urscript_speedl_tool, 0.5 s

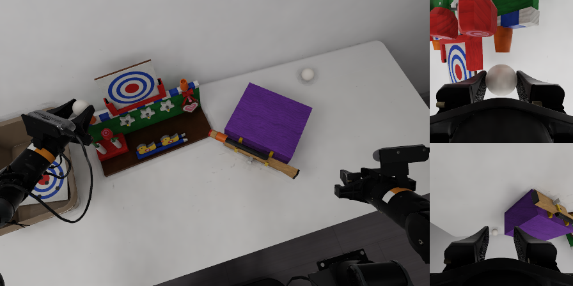R 299 568 166, -4 80 59, -100 2 -9, 38. L -318 569 330, 36 20 91, -93 1 36, 39. Camera 767, 0 92 39, 100 0 0

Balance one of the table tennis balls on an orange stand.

speedl(in_tool([0.000, 0.000, 0.000, 0.00, 0.00, 0.00]), a=5) # right
rq_move(158) # right
speedl(in_tool([0.023, 0.000, 0.004, 0.00, 0.00, 0.00]), a=5) # left
rq_move(166) # left
